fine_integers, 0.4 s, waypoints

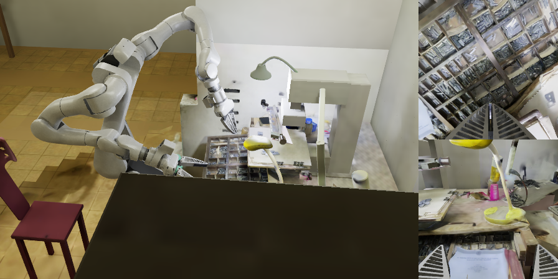R 357 -261 155, 94 0 -35, -1 -100 -2, 119. L 465 124 123, 41 -3 -91, 49 85 20, 2. Camera 514 -1551 1217, -8 82 -56, 99 10 0
35732,-26094,15459,-25716,266,-17842,11911,46481,12382,12281,7615,26152,1242,207

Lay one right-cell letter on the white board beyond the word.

35732,-26094,15459,-25716,266,-17842,11911,50230,12117,16614,3502,26035,1038,0
